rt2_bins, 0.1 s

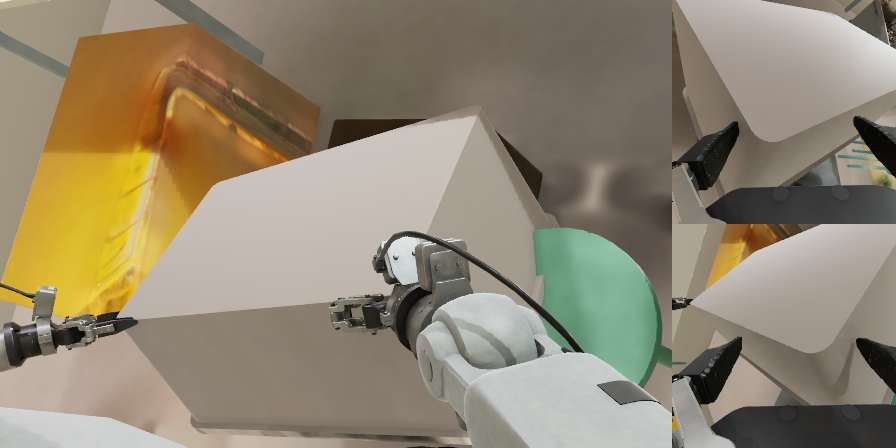R 287 -36 -35, 17 75 -64, 43 -64 -63, 100. L 192 418 -64, 44 -56 -71, -8 -81 58, 100. Camera 198 -528 710, 17 61 -78, 23 -79 -57

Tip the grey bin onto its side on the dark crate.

0 132 129 132 129 125 128 0 132 129 131 128 126 129 0
